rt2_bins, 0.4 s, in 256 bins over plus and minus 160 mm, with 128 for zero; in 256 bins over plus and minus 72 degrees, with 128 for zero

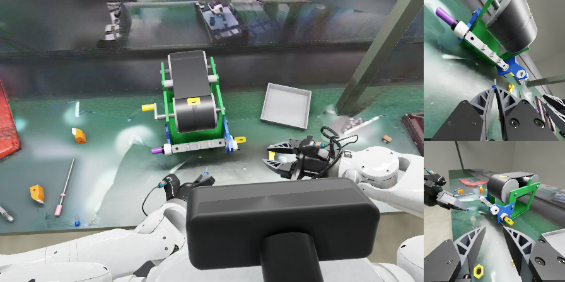R 361 -131 169, 44 78 -44, 87 -49 0, 35. L 331 48 126, 75 -36 -56, 20 -67 71, 11. Camera 11 48 872, 50 -3 -87, -5 -100 0

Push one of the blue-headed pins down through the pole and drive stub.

0 128 128 128 128 128 128 154 160 107 139 112 136 145 255
